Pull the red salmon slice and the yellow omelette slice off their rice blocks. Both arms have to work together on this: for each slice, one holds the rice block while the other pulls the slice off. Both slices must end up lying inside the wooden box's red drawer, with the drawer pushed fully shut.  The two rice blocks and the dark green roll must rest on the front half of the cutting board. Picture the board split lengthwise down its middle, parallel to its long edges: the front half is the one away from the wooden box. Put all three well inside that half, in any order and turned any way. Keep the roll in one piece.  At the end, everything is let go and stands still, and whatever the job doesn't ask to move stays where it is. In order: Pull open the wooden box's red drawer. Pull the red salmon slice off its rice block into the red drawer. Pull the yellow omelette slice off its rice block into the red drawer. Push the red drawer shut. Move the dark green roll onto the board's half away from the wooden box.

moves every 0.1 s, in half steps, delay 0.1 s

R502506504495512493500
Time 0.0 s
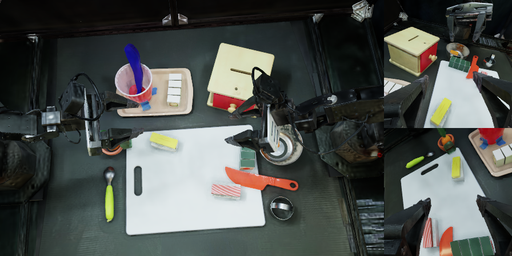C572 R518678304415552500521534592062 L470667308597519517521479405062

R503512508491524487500
R501514510487532485500
R497508510487536485500
R497506512487540485495
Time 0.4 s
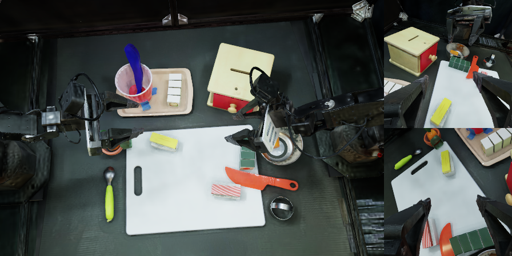C572 R520682307421560510538536585062 L470667308597519517521479405062

R497504510489540483495
R497502510491540485495
R497504510491540485500
R497504510493540485500
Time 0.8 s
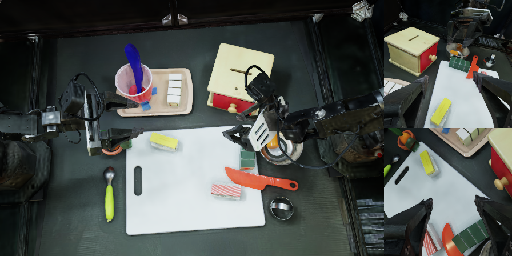C572 R520685309433570524562535571056 L470667308597519517521479405062

R497502510495542486500
R497502508497542486500
R497502508497542486500
R497502508499542486495
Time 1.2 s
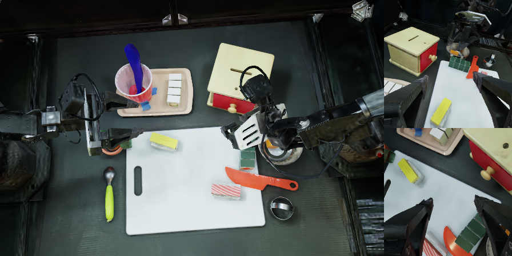C572 R521688311449578537581528551056 L470667308597519517521479405062

R497502508501542488495
R497502508503542488495
R497500508503542488500
R499500508505542488500
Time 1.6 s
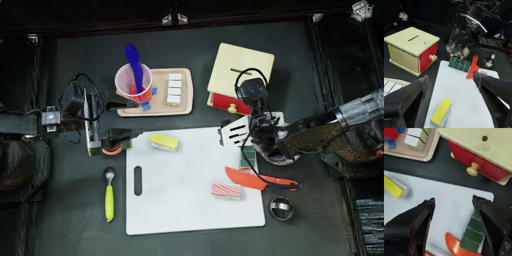C572 R522691313469581549594519528050 L470667308597519517521479405062

R499502510505542488500
R501504512507542487500
R499504512507544489500
R500504518509544489500
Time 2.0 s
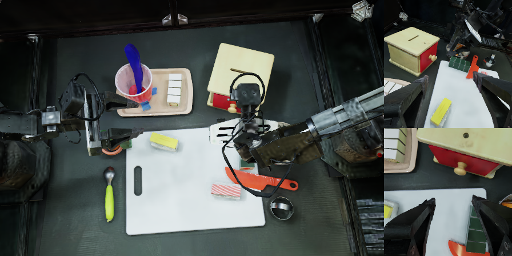C572 R523694314490582557600508505049 L470667308597519517521479405062

R502504520509546487500
R502506524509540489500
R502508524507532491500
R500502518505520494495
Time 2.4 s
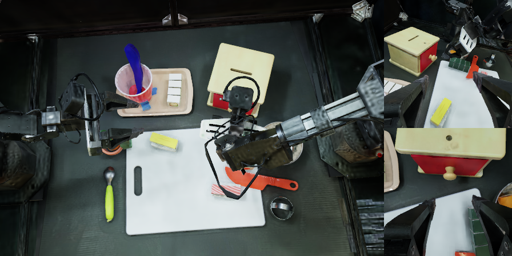C572 R524697317513578561598499481049 L470667308597519517521479405062

R499498516504512500495
R499498514502506504500
R497498516502504504500
R500502518
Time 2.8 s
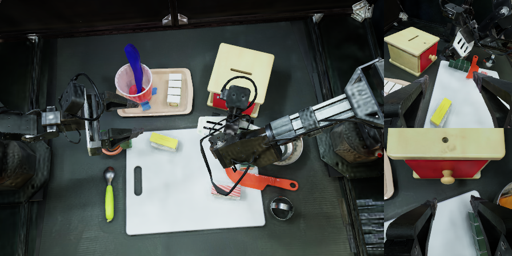C572 R524699319518578561597497476045 L470667308597519517521479405062

R504504518
R504504518
R505498516
R503494512
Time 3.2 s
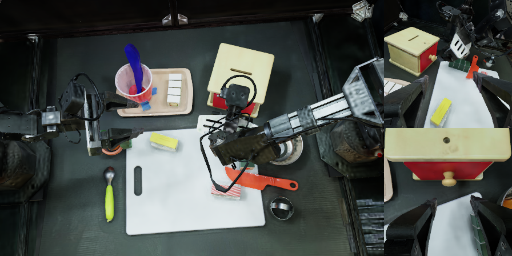C572 R524701320518578560597497475045 L470667308597519517521479405062

R503492510
R503492508
R501492508
R501492508
R501490508
R501490508
R501490508
R501490508
R501490508
R501490508
R501492508
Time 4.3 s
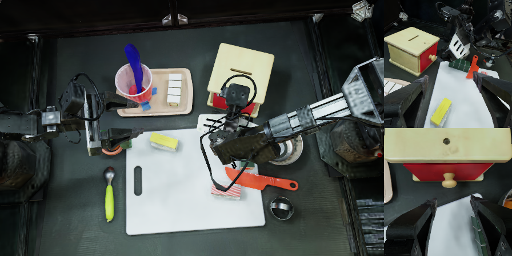C572 R525701321518577561597497475045 L470667308597519517521479405062

R501492506
R502492504
R500492502
R500492502
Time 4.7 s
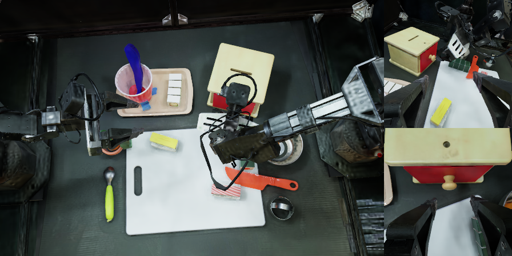C572 R525701322518577561597497474045 L470667308597519517521479405062

R500492502
R500492502
R500492502
R500492500
R500494500
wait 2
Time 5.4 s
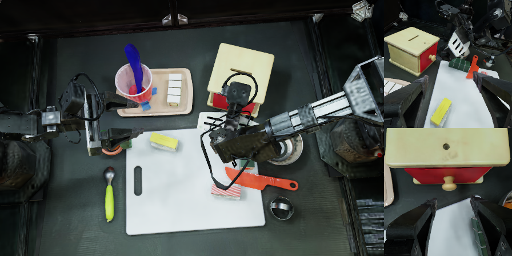C572 R525700322518577561597498474045 L470667308597519517521479405062

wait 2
R501508508
R503516516
R502522522
R502524522
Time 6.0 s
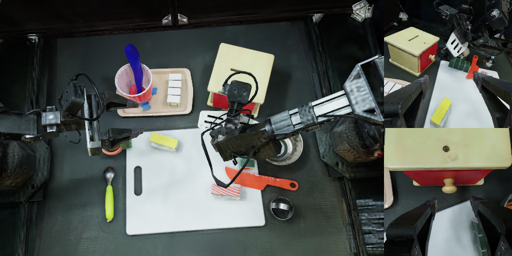C572 R525702323518577561597498474045 L470667308597519517521479405062

R502526522
R502528522500502498500
R502530522
R504532522
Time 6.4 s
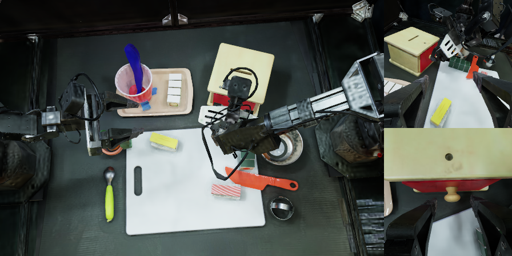C572 R525704327517578561596499473045 L470667308597519517521479405062

R503524514500500498468
R503518508500500498468
R502514502500500496481
R502512500500500496489
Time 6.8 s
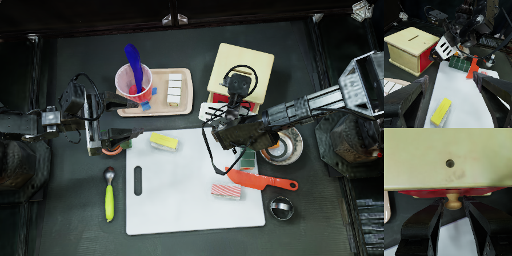C572 R526706329518578561596500473024 L470667308597519517521479405062

R500510500500500498489
R502510500500500498489
R495512484
R491512465
R486512451
R483512442
R488512455
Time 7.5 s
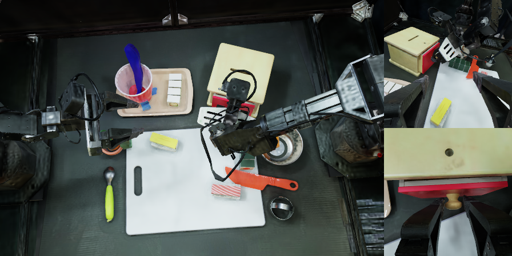C572 R525706326518577561596500472024 L470667308597519517521479405062

R488512459
R489512461
R489512461
R491512469
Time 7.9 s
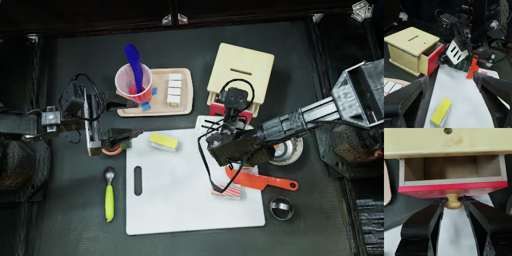C572 R523706321518577561596500472024 L470667308597519517521479405062

R490512473
R492512473
R493512471
R491512469
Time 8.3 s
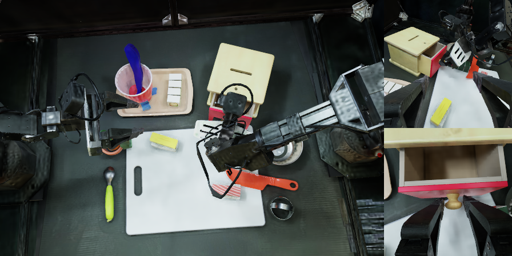C572 R522706318518577561596500472024 L470667308597519517521479405062

R491512469
R492512473
R496512482
R495512486
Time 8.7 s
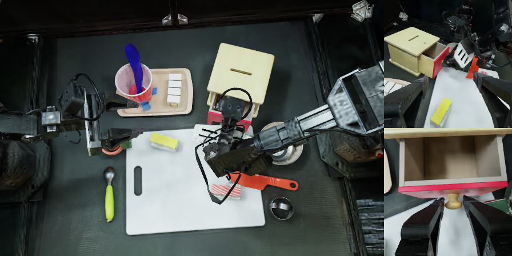C572 R522706316518577561596500472024 L470667308597519517521479405062

R495510486
R495512486
R495510486
R497512486
R495512486
R495512486
R495512486
R495512486
R495510486
R497510490
R497510490
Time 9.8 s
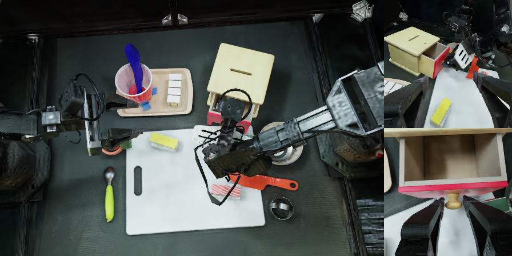C572 R522707315519577562596500472024 L470667308597519517521479405062

R497510490
R495506484 L504520478504510502500
R494504479 L506540454507518507500
R494502477 L509550443511522507500
R495504484 L510552435511526507500
R497504488 L510554431511528507500
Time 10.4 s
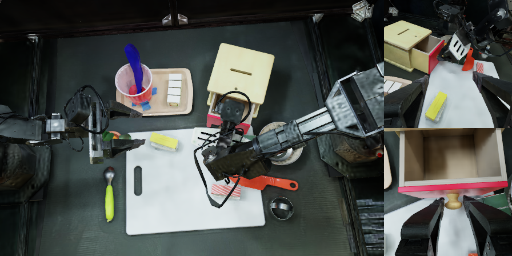C572 R521706314519577561596499471024 L470674302597522510514483403062

R497502490 L510556429511528507500
R497504490 L507540446510520505500
R497504490500498498519 L507542446510520505500
R499504492500498498519 L507548440511524507500
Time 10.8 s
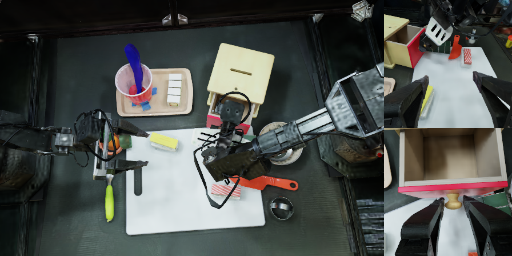C572 R521706313519577561596499471026 L472682292597526498501489401062

R497502492500498498513 L508556430511528507500
R497500494 L507540446510522505500
R497502494 L507538446510522505500
R497502494 L509542441510524505500
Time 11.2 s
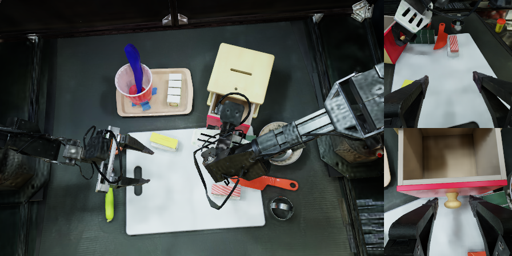C572 R521707313519577561596499471041 L473691283594532487489494401062

R497502494 L511530449508520503500
R497502494 L512522453508518501500
R497502494 L514524455508516501500
R493474483500494500500 L511514465504512498500
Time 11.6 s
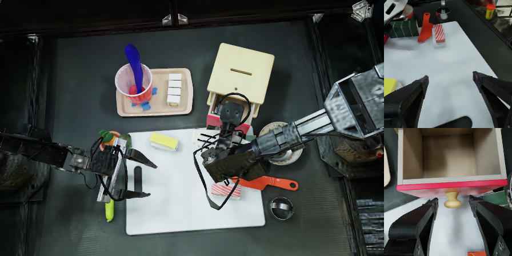C572 R521707313519577561596499471041 L474699276591537479479498402062

R492446475498492500500 L508500479502508496500
R495444465498478500500 L507492489
R497452462496466502500 L507490493
R499468462496458500500 L509490493
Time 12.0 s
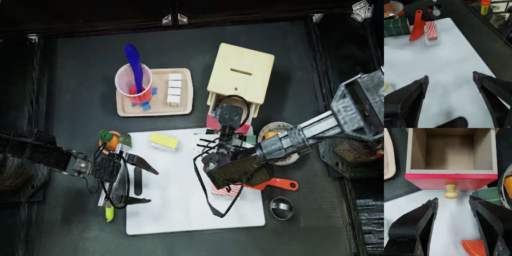C572 R520701308515577562598497480041 L474701273590537477475499403062

R505478466496456500500 L509490493
R507484470496456500500 L509488495
R506486472496456500500 L507490495
R506490472496456498500 L507490495
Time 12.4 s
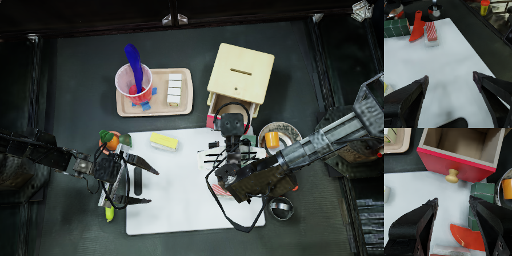C572 R520698302500579561600496506041 L474701273590537476475499403062

R506492472496456498500 L507490493
R506494472496456498500 L507490493
R508494473496456500500 L507490495
R506494472496454500500 L507490495
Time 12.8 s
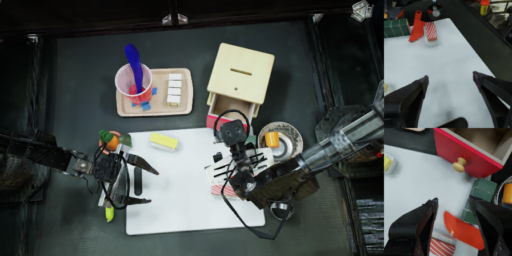C572 R521697296485581557594494533041 L474701273590537476475499403062

R506494472496454500500 L507490495
R506496472496456498500 L507490495
R507496470496456498500 L507490495
R509498471496456498500 L507490495
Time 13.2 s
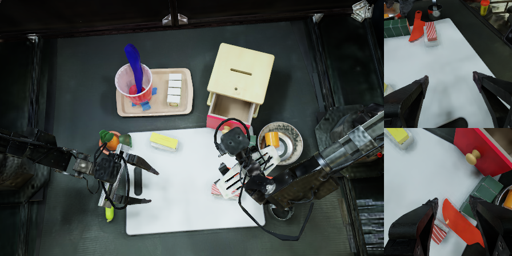C572 R522697291472583548582494557041 L474701273590537476475499403062

R509498471496454500500 L507490495
R509498471496454500500 L507490495
R507498470496456500500 L507492495
R509500471496456498500 L505492494
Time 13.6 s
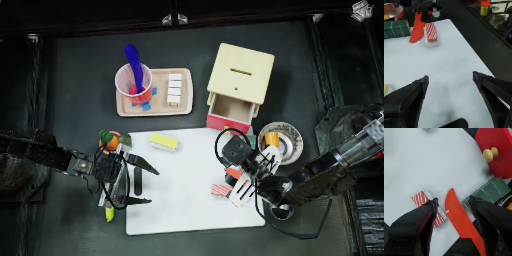C572 R523696285461585537563496577041 L474700273590537476475499403062

R509502471496456498500 L502496496
R509504469494456497500
R509504467494456497500 L502496498
R509508469494456497500 L500498498
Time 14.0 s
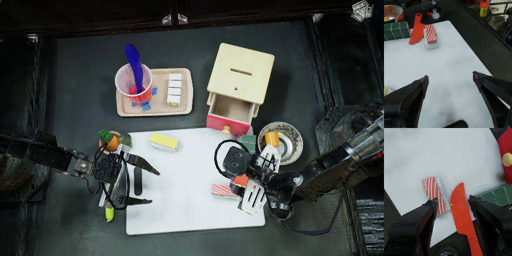C572 R523696280454586523540497592041 L475700273590536476474499403062

R509512469494456497500
R508518475494464497500
R508524481496474498500
R505520492498486500500
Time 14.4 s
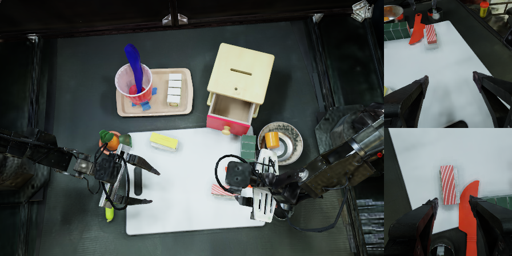C572 R525698273452587508515499599041 L475700273590536476474499403062

R504520500
R502522504
R503526506
R501528506
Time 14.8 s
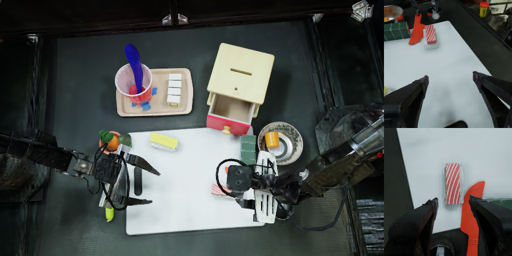C572 R525700272450587505510500599041 L475700272590536476474499403062

R503528506
R503526506
R503520506
R503516506
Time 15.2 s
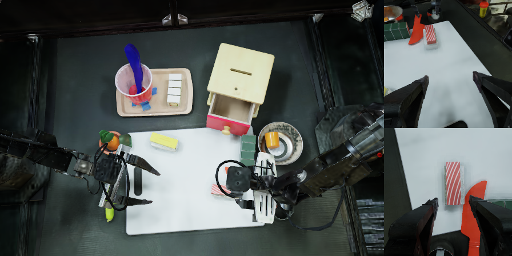C572 R525702272450587505510500599041 L475700272590536476474500403062

R503512506
R503512506
R503512506
R503512506
R503512506
R503512506
R501508506
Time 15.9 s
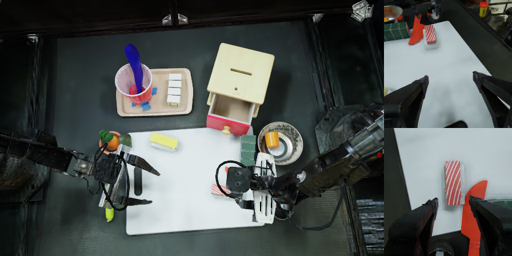C572 R525703272451587505510500599041 L475700272590536476474500403062

R499504506
R500502504
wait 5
R500514500
R498524500
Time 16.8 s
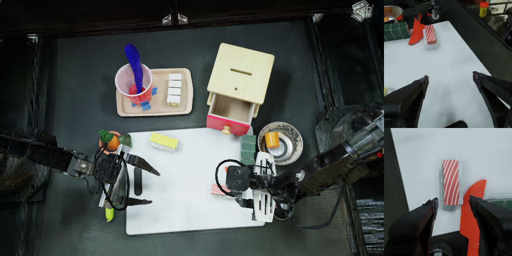C572 R525704273451587506511500599041 L475700272590536476474500403062

R498528500
R496518500
R496514500
R498514500
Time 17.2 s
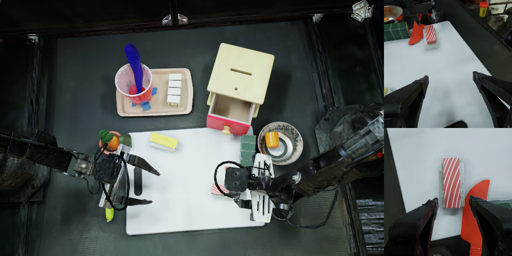C572 R525708273451587506511500599041 L475700272590536476474500403062

R498516500
R498516500
R498516500
R500514502
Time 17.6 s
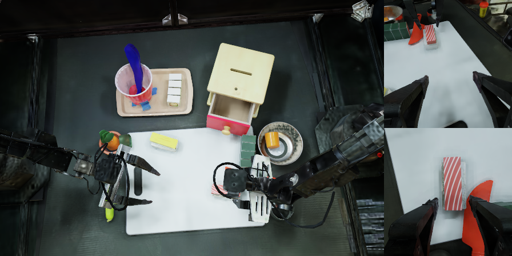C572 R524711273451587506511500599041 L475700272590536476474500403062

R500506500
hold
hold
hold
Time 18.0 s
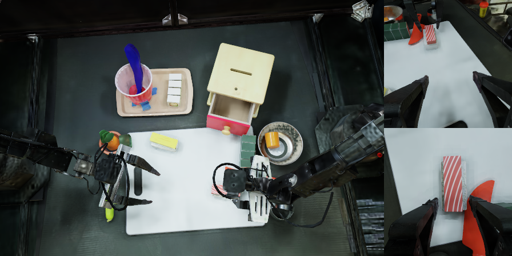C572 R524712273451587506511499599041 L475700272590536476474500403062

hold
R500500502500500500467
R500500502500500500467
R500500500500500500480
R500500500500500500486
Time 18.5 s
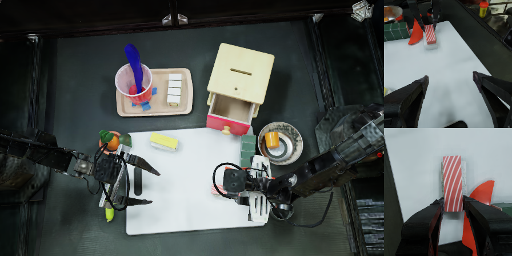C572 R524712273451587506511500599024 L475700272590536476474500403062

R500500500500500500486
R500500500500500500486
R494474499
R490448497
R461446486498508502490 L504504500501500506500
R432452474496512504490 L504510498503500512500
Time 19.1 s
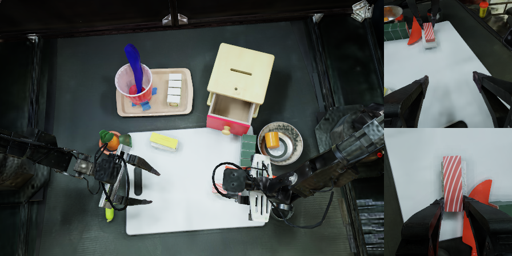C572 R524709273453588507511498599024 L475700272590536476474500403062

R422468471496512504490 L504512498503500514500
R418482471498512502490 L506514497505500516500
R420490471500512502490 L510514495505500516500
R426494471500512502490 L510514495505500516500
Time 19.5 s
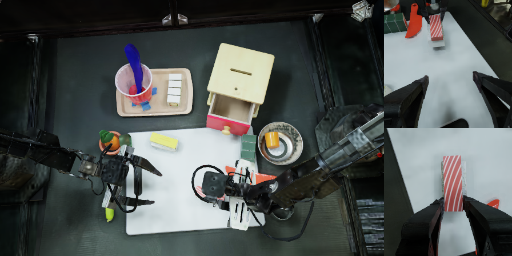C572 R512706269453588510519499598024 L476703272586545477474500403062

R448492479498508504490 L506508497503500512500
R457496482498506504490 L510512497501500508500
R459498484498506504490 L516512495501500506500
R461500484498504504490 L516516495501500506500
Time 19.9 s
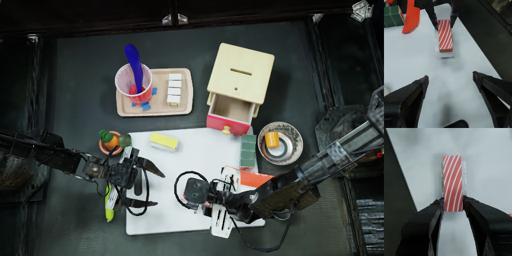C572 R504708267454588513524498597024 L478704272583551478474500403062

R469494487498504504490 L512516495
R477496490 L512514497
R485498493 L512512497
R487502493 L512510495
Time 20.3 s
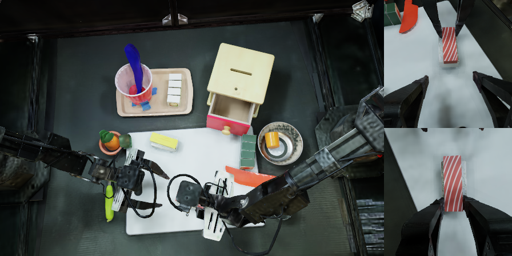C572 R501710266455588514526498596024 L480706271582553478474500403062

R487500491497498506490 L512510497
R489502493 L512510495
R492502495 L510510497
R494500497 L506506499
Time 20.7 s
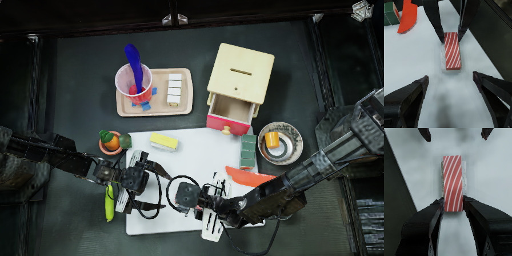C572 R500712265454588514526499597024 L482708270582553478474500403062

R496496498 L502502498
R498496498
R498496498
R498496498
R498496498
R498496498
R500496500
R500496500
R500496500
R500496500
R500496500
R500496500
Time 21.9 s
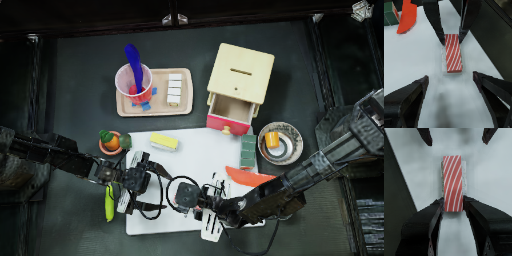C572 R500712265453587513526499597024 L483708270582553478474500403062

R498494500
R498496498
R500496500
R500496500
R498496498
R498496498
R500496500
R500496500
R498494500
R498496498
R498496498
R500496500
R500496500 L513508491
R498496498 L526516482
R498496498 L536518479
R500496500 L540518481
R500496500 L539520487500500500495
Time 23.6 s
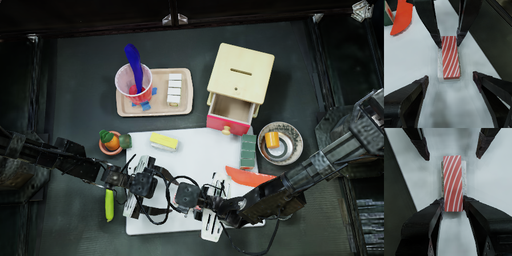C572 R500712265453587513526499597024 L487711268581554478474500403062

R498494500 L539520489500500500495
R498496498 L537518489500502498494
R498494500 L537518489
R498496498 L525510494498500498460
